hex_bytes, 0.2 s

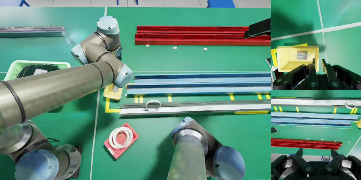R 385 307 310, 1 87 50, -100 4 -4, 88. L -93 660 385, 0 100 0, 16 0 99, 24. Camera 747, 2 93 38, 100 -2 0

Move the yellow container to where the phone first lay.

8008008008008008000008007FC83C800800800B94
